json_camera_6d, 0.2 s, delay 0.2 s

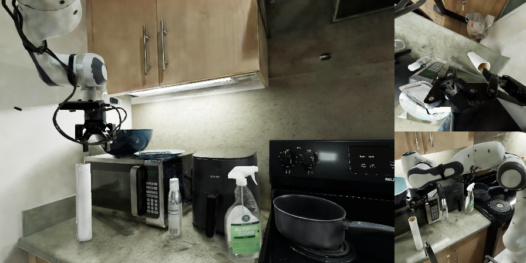R -372 72 708, 4 100 2, -100 4 7, 79. Camera 391, -3 -100 0
{"arm": {"position": [-0.372, 0.072, 0.708], "rotation": [-0.064, 0.024, -0.998, -0.997, 0.036, 0.065], "gripper": 0.079}}

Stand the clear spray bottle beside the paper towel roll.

{"arm": {"position": [-0.234, 0.070, 0.651], "rotation": [-0.527, 0.038, -0.849, -0.849, 0.013, 0.528], "gripper": 0.079}}
